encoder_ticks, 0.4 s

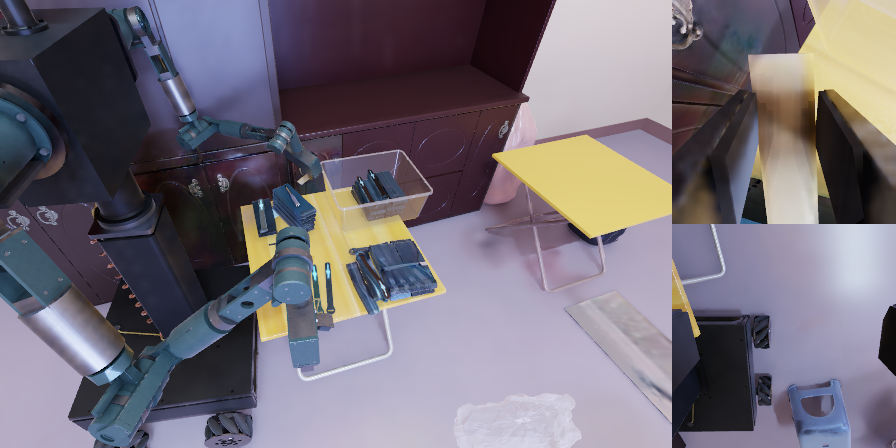R joints -70 73 99 -112 17 133 -5, 426 -414 295, 0 -1 -100, 2 -100 1, 80. L joints -100 -89 129 -92 19 102 -73, 488 358 140, 22 38 -90, 64 -75 -17, 24. Camera 439 -738 920, 10 71 -69, 99 -14 0
1246,2883,3179,774,2237,3564,1996,80,907,1037,3519,1006,2262,3213,1214,24

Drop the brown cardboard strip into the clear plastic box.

1246,2883,3179,774,2237,3564,1996,80,786,1004,3515,1030,2200,3259,1307,0
